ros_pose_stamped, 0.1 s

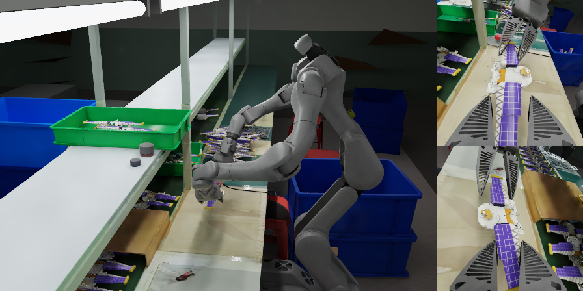R 406 -56 134, 28 58 -77, 96 -11 27, 48. L 387 93 133, 1 -74 -68, -99 -11 10, 77. Camera 104 1778 1013, 14 -93 -34, -99 -15 0
right_pose: {position: {x: 0.4062, y: -0.0556, z: 0.1339}, orientation: {x: -0.672, y: -0.656, z: -0.323, w: 0.114}}
right_gripper: {position: 0.0484}
left_pose: {position: {x: 0.3873, y: 0.0932, z: 0.1329}, orientation: {x: 0.695, y: -0.597, z: 0.266, w: 0.301}}
left_gripper: {position: 0.0770}

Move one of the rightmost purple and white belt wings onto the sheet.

right_pose: {position: {x: 0.4063, y: -0.0555, z: 0.1341}, orientation: {x: -0.672, y: -0.656, z: -0.323, w: 0.115}}
right_gripper: {position: 0.0059}
left_pose: {position: {x: 0.3903, y: 0.0934, z: 0.1338}, orientation: {x: 0.694, y: -0.597, z: 0.269, w: 0.299}}
left_gripper: {position: 0.0787}
